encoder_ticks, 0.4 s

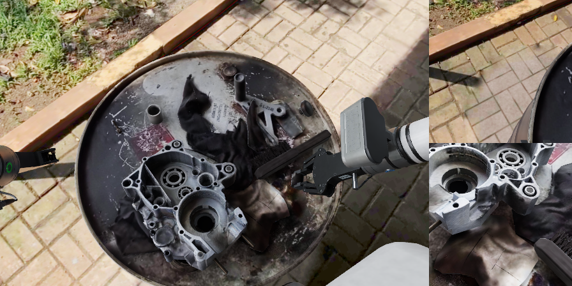R joints 3 72 -105 -127 -111 -65 166, 267 -166 71, 29 45 -85, 83 -56 -1, 22. L joints -46 -71 107 87 117 80 -209, 483 261 134, 45 -7 -89, -14 -99 1, 19. Camera 142 83 644, 42 -20 -89, -43 -90 0
2083,2870,849,601,790,1312,3940,22,1519,1239,3262,3037,3382,2955,-324,19

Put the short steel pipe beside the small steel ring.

2293,2880,857,601,765,1215,4167,11,1519,1239,3262,3037,3382,2955,-324,20
